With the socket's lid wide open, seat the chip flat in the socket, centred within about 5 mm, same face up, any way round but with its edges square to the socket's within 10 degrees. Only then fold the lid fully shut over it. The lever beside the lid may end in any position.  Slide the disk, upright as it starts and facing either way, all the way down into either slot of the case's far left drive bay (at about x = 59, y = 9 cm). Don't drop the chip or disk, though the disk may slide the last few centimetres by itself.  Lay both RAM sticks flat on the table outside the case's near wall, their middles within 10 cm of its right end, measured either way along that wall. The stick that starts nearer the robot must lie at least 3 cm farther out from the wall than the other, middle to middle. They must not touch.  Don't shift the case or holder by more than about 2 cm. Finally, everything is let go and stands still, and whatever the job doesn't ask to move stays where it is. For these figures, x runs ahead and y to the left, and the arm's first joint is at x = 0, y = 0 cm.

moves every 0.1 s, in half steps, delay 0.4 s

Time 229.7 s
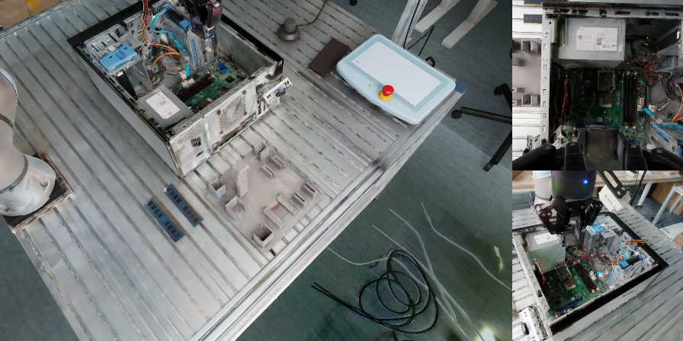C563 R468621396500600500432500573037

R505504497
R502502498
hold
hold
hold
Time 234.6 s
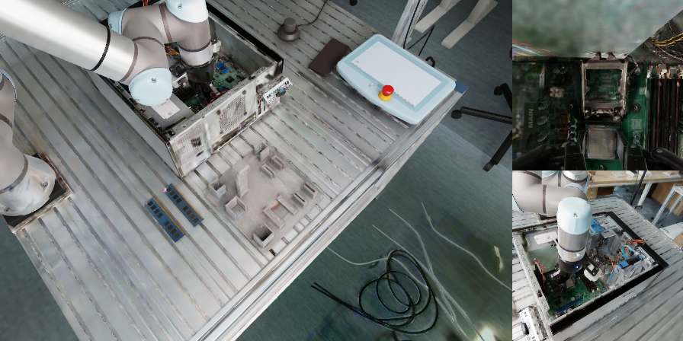C563 R462683397500600500432500573037

R500500500500500500514
R500500500500500500509
R500500500500500500509
R500500500500500500509
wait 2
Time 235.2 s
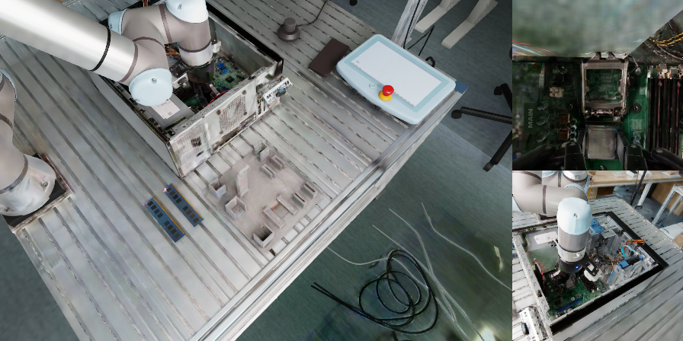C563 R462684397500600500432500573037

hold
hold
hold
hold
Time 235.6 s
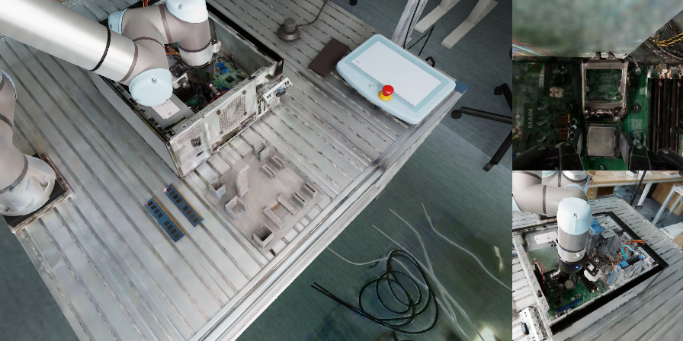C563 R462684397500600500432500573045

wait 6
R498496498498500502519
R495490495497500504519
R491486492495500505519
R491482492493500507518
R486482488490500509500
R481486483490500511500
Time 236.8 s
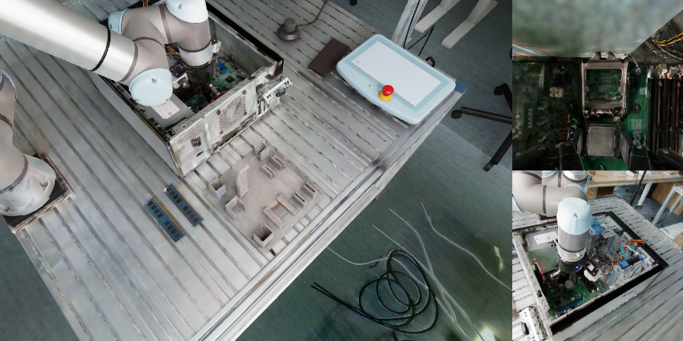C563 R462684397499600500432500573046

R477490478488500512500
R476492476488500512500
R479494480490500511500
R481494481490500511500
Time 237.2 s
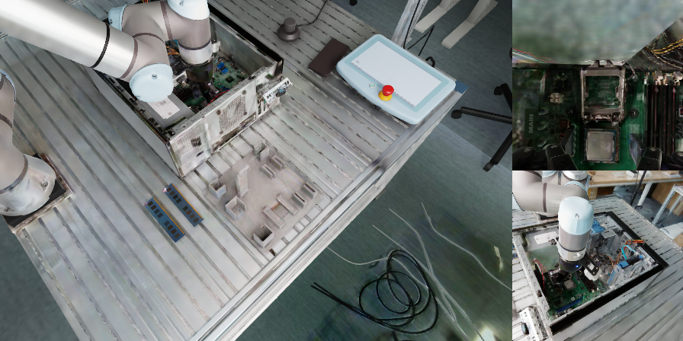C563 R461682396496600497432500573064

R483494483490500509500
R485496483492500509500
R484496485493500507500
R486496486493500507500
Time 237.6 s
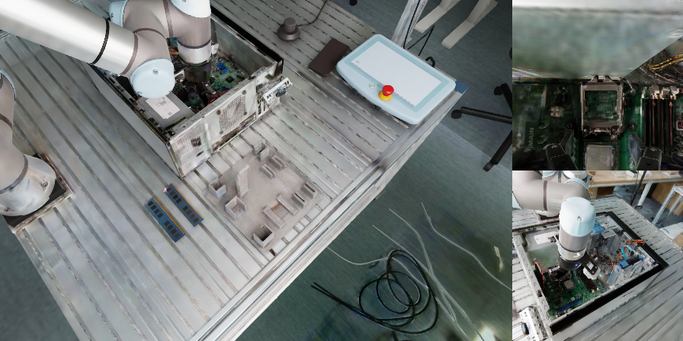C563 R458682393491599492432500573064

R488496488493500507500
R490496488495500505500
R492496488495500505500
R491496490495500505500
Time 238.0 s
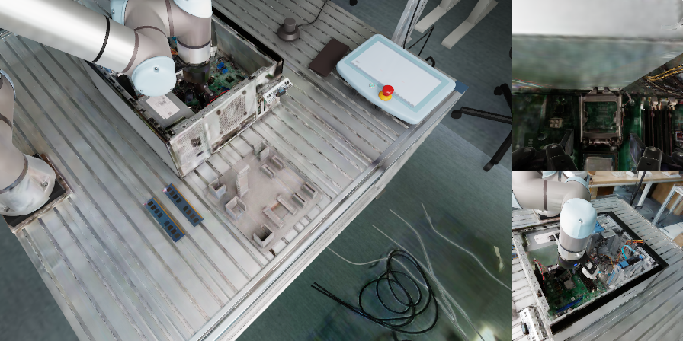C563 R455682391487598488432500573064

R493498491
R495500493
R495502493
R497504495498500502500
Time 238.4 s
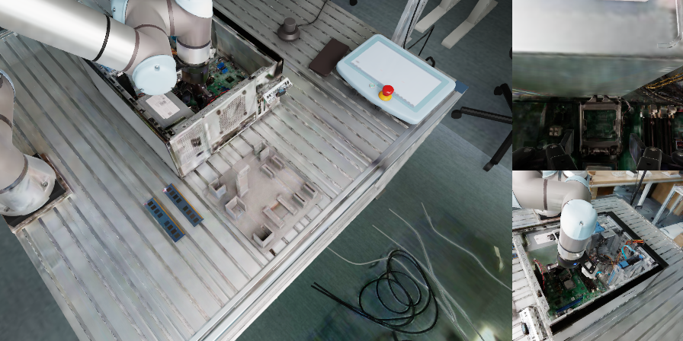C563 R454681389484598486432500573064

R497504495
R495506495
R495506495498500502500
R495506495
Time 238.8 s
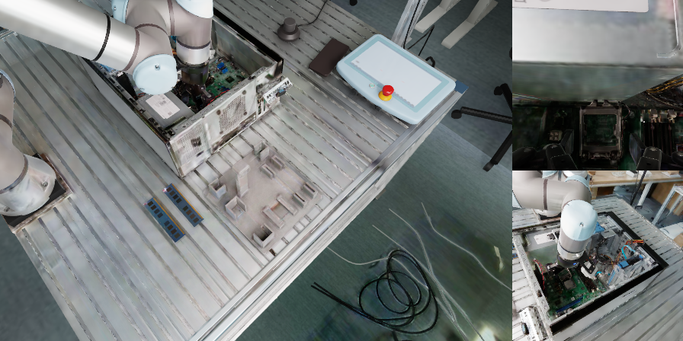C563 R453681389483597485432500573064

R495506495497500504500
R495506495
R495506495
R497506495
R499504496
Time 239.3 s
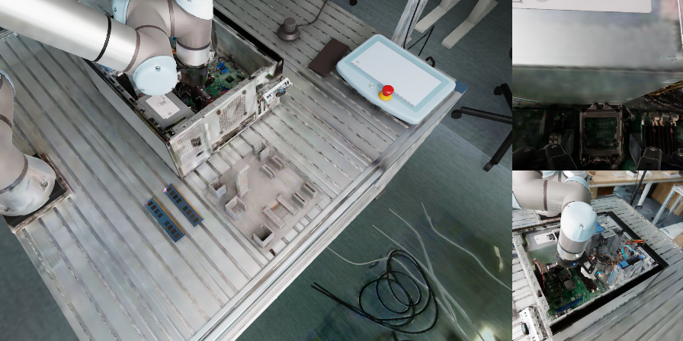C563 R452682388483597484432500573064

R498504498
hold
R500502498498500500460
R500500498498500500460
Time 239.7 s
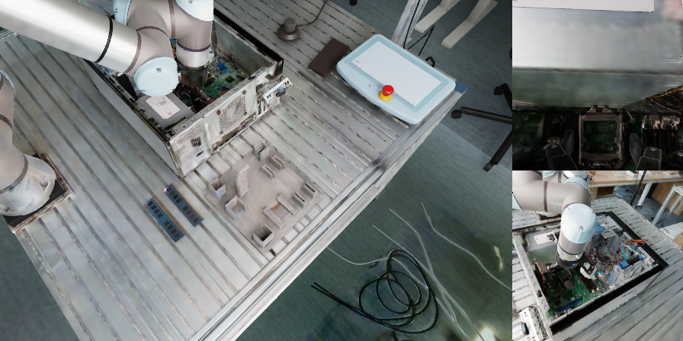C563 R452683387481597483432500573064

R500500498498500500460
hold
R500500500500500500460
R500500500500500500460
R500500500500500500460
